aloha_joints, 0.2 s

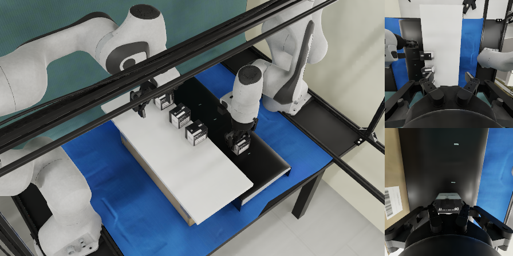R joints 7 -13 14 -164 6 151 58, -113 -128 113, 0 0 -100, 1 -100 0, 56. L joints 1 -43 -1 -143 -1 101 45, -4 136 382, 0 -1 -100, 1 100 -1, 85. Camera -683 543 1258, 49 -39 -78, -62 -78 0
[0.011, -0.744, -0.019, -2.500, -0.012, 1.761, 0.792, 1.00, 0.117, -0.235, 0.241, -2.862, 0.113, 2.630, 1.016, 0.65]

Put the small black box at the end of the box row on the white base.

[0.011, -0.744, -0.019, -2.500, -0.012, 1.761, 0.792, 1.00, 0.117, -0.240, 0.241, -2.863, 0.114, 2.626, 1.016, 0.18]
